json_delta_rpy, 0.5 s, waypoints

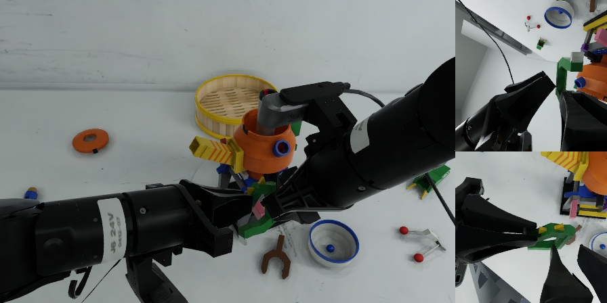R 251 -54 220, 30 39 -87, 55 -82 -18, 29. L 245 3 225, 47 -81 -34, 72 58 -39, 11. Camera 14 19 515, 74 -1 -67, 0 -100 1

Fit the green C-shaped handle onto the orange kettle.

{"right": {"position": {"x": 6.9, "y": 9.8, "z": -15.0}, "rotation": {"roll": 0.7, "pitch": -0.7, "yaw": -0.1}, "grip": 0.30}, "left": {"position": {"x": 0.2, "y": 0.1, "z": 0.0}, "grip": 0.00}}
